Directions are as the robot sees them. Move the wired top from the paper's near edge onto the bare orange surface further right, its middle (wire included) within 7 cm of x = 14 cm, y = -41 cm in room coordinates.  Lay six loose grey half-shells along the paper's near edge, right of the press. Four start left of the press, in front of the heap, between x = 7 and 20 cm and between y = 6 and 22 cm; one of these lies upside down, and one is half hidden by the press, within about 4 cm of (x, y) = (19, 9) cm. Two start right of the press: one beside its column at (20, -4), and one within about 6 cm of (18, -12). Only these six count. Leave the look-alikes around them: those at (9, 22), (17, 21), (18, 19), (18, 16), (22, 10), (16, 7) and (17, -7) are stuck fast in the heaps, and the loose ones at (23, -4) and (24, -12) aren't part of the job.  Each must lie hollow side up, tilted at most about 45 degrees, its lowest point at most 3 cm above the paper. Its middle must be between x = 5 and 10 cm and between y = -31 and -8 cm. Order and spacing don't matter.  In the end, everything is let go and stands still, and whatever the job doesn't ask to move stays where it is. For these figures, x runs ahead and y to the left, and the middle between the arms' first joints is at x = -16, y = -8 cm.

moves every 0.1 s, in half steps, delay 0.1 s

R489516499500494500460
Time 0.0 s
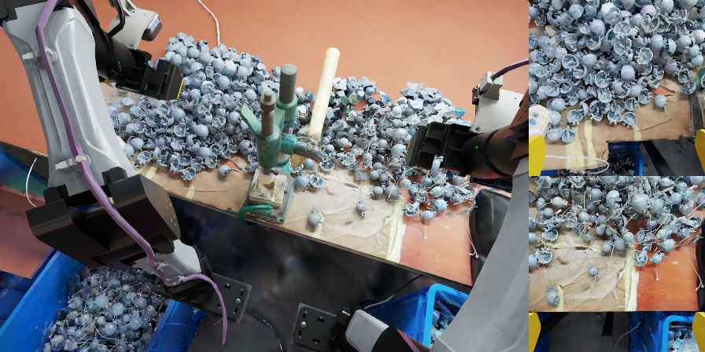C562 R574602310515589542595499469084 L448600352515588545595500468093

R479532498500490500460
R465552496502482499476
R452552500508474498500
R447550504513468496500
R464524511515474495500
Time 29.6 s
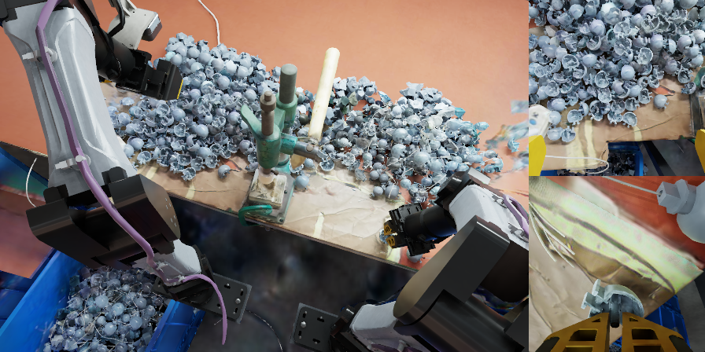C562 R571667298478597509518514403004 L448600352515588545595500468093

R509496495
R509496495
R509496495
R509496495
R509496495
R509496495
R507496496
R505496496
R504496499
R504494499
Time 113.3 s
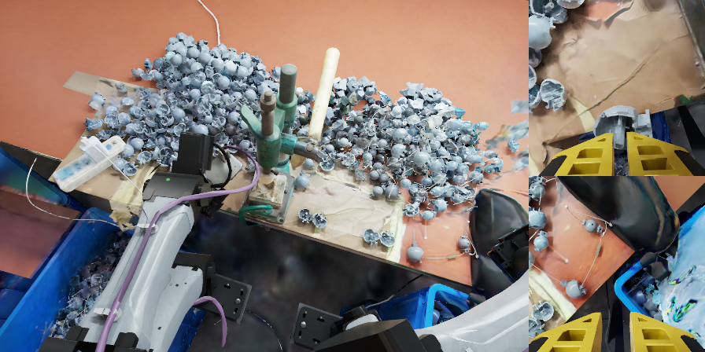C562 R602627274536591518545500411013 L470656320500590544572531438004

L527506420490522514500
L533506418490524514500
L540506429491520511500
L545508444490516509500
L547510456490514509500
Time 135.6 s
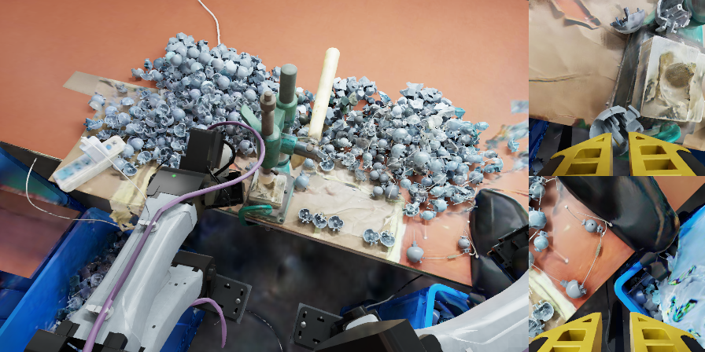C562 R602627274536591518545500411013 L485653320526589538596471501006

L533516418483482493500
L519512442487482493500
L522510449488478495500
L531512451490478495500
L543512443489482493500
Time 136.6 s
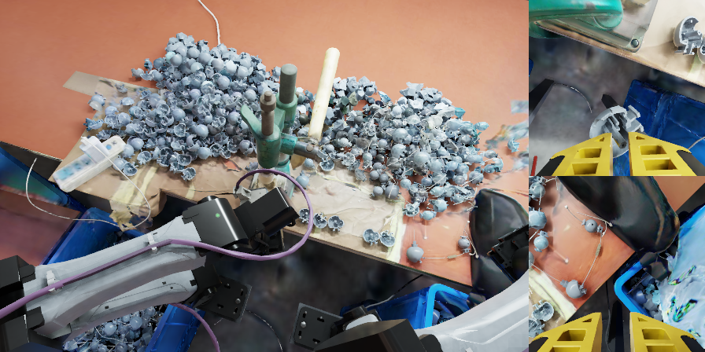C562 R602627274536591518545500411013 L503659295525594523596472508006

L599484521512476479500
L612474530516478476500
L616472535517480474500
L620470536517482474500
L594472531516484476500
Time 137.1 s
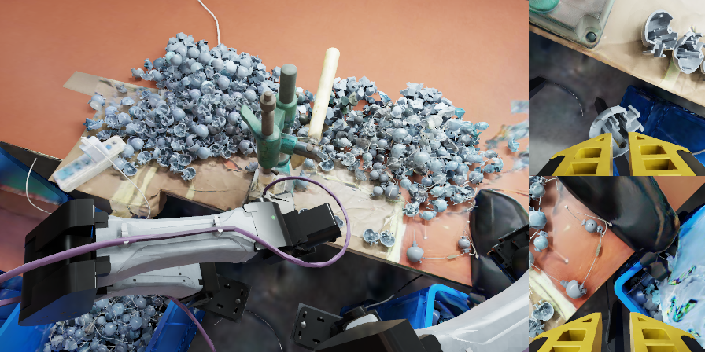C562 R602627274536591518545500411013 L519662296522594527595473514006

L591474530514486479500
L595474529514488479500
L608476529515488481500
L587476525513490481500
L586476526513488481500
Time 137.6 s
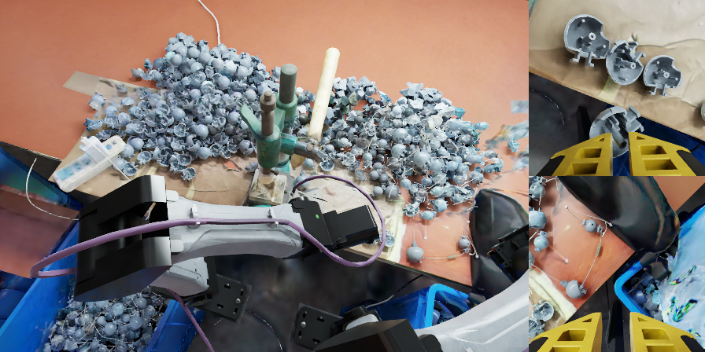C562 R602627274536591518545500411013 L534662298524592532594469516006

L583476524514488483500
L589480522512490484500
L582480520512490484500
L557478520510492486500
L544486520510492486500
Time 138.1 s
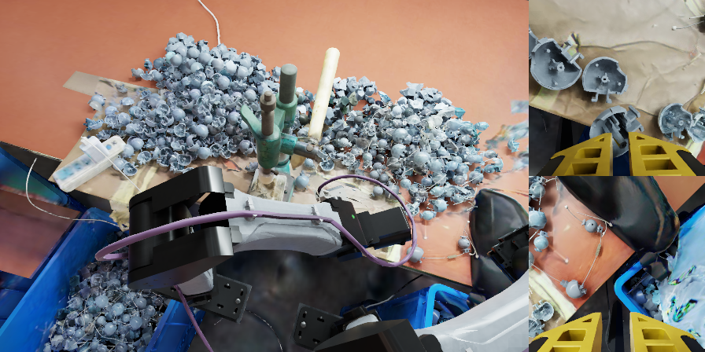C562 R602627274536591518545500411013 L547662300526590536593466518006

L538494520508494487500
L537500518509494489500
L537498518508494487500
L535488516508494487500
L533486517508494485500
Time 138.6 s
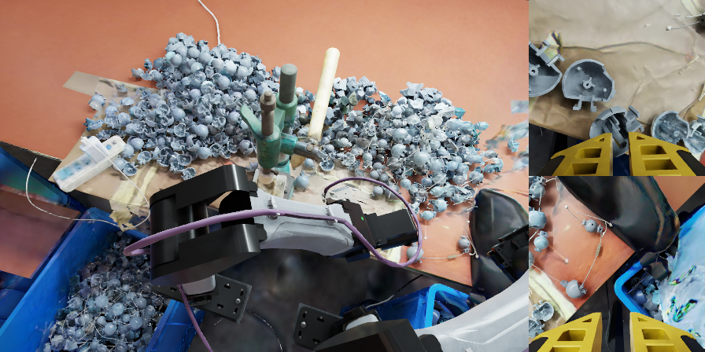C562 R602627274536591518545500411013 L549666301525589537593467518006

L528490516507494487500
L526496515507494487500
L522500516507494489500
L520496517507494489500
L517492515505494490500
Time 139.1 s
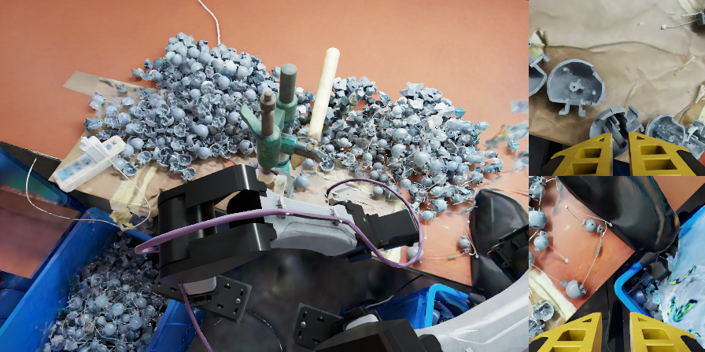C562 R602627274536591518545500411013 L551667302526589537592465518006

L513490515505496490500
L513488515505496490500
L511490513506496492500
L510490512506496492500
L508490512504494492500
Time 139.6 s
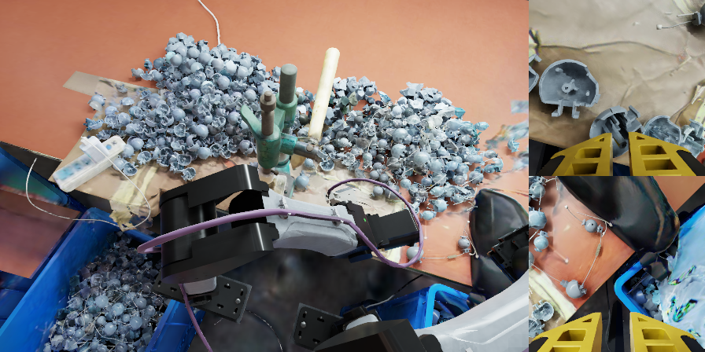C562 R602627274536591518545500411013 L552667302528588538592464518006

L509490514504494492500
L509492514504496492500
L508490512504496492500
L508492512504496492500
L508490512504496492500
L508490512504496492500
L510492512504496492500
L509492510504496492500
L510490512504496492500
L508490512504496492500
L508490512504496492500
L510490512504496492500
L508492512504496492500
L510490512504496492500
L510490512504496492500
L509492510504496492500
L508490512504496492500
L508490512504496492500
L508492512505496494500
L509492510504496492500
L508490512504496492500
L508490512504494492500
L508490512504496492500
L508492512505496494500
L508490512505496494500
L508490512505496494500
L508492512504496492500
L508490512504494492500
L508490512504496492500
L508492512505496494500
L508492512505496494500
L508492512504496492500
L508490512504496492500
L508492512505496494500
L508492512504496492500
L508490512504494492500
L508492512504494492500
L508500512505496494500
L508508512505496494500
L508516512505496494500
L506520513504496492500
L504516511505494494514
L502508512505494494508
L506500511505496494500
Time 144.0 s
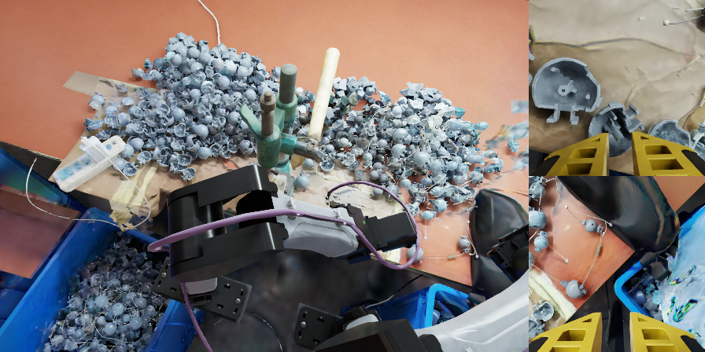C562 R602627274536591518545500411013 L552670302527589538592464518016

L504498513506496492500
L502498512505496494500
L502498512505494494500
L502498512505494494500
L499482509505496494500
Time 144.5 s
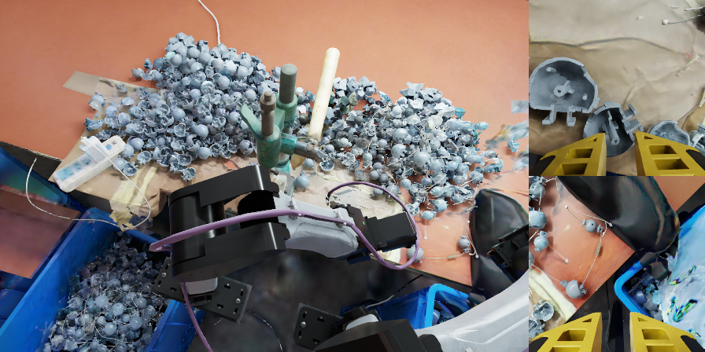C562 R602627274536591518545500411013 L553670302528588538591463518014

L495466506505496494500
L490442501506498498500
L486418496506502500500
L486410494508512506500
L482414495508522512500
L472432496509532522500
L463446495510538531500
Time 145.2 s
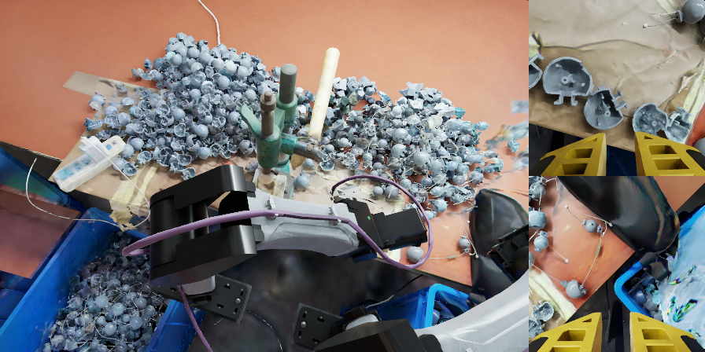C562 R602627274536591518545500411013 L551660300526589537594469510014

L462448491508542531500
L465444490508542531500
L467440487507544529500
L467440487507546529500
L465444488506542527500
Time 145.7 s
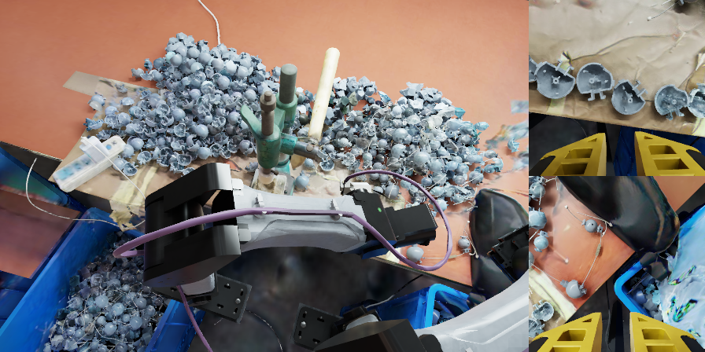C562 R602627274536591518545500411013 L546654299515593535598489486014

L465448490506538525500
L475458493503528518500
L482464497502518508500
L487470500503510501500
L494472500503506497500
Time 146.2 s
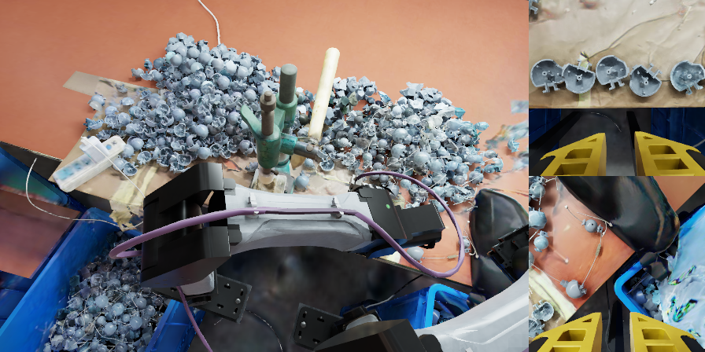C562 R602627274536591518545500411013 L542651297508594534596502471014

L496472501503504495500
L498472501503502495500
L498472501503502495500
L498472501502502493500
L498470501502502493500
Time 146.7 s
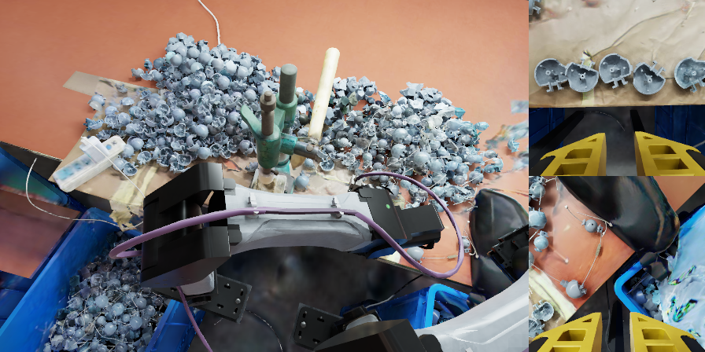C562 R602627274536591518545500411013 L542652297508594533595503470014

L501472502502502493500
L501470502502502493500
L501470502502502493500
L501472502502502493500
L501470502502502493500
L501470502502502493500
L501470502502502493500
L501470502502502493500
L501470502502502493500
L501474502502502493500
L501484502
L500494500
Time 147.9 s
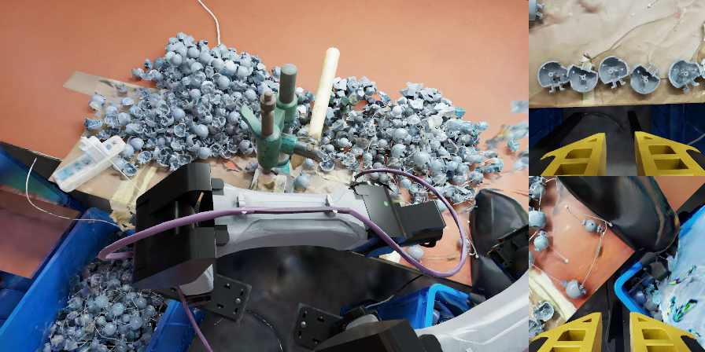C562 R602627274536591518545500411013 L542648297511593534595500469014

L498500501
hold
hold
hold
hold
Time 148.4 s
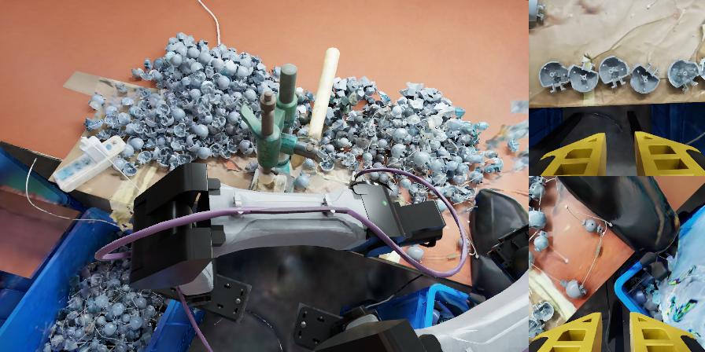C562 R602627274536591518545500411013 L541648297511593534595500469014

hold
hold
hold
hold
hold
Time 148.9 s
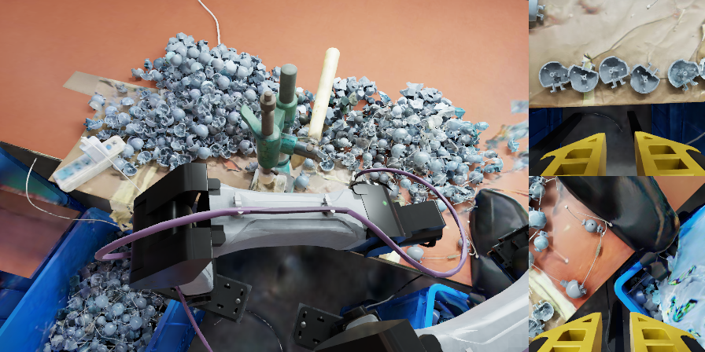C562 R602627274536591518545500411013 L541648297511593534595500469014

hold
hold
hold
hold
hold
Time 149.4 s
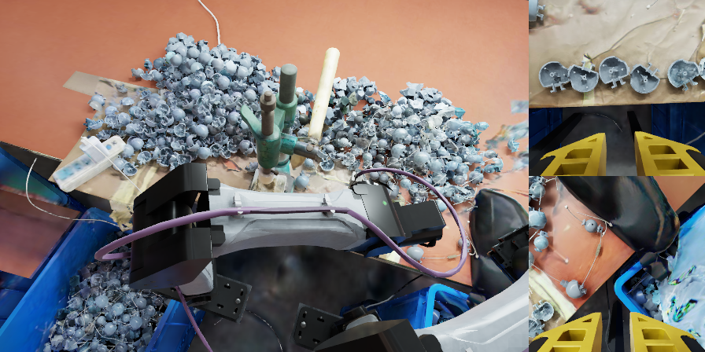C562 R602627274536591518545500411013 L541648297511593534595500469014

done
